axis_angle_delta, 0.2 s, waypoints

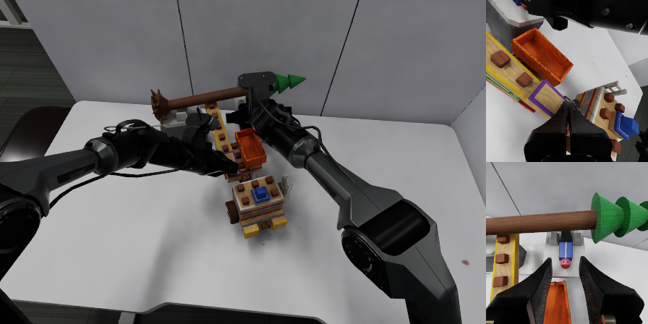R 538 21 167, 75 20 -63, 26 -97 1, 34. L 385 55 140, 29 -70 -65, -48 -70 54, 0. Camera 13 -10 697, 57 6 -82, 11 -99 0

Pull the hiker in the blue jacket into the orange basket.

right position: 0.0 0.0 0.0; rotation: 0.69 0.58 -0.44 0.1; gripper: 3.4
left position: -0.6 0.1 -1.0; rotation: 0.53 0.80 -0.28 1.9
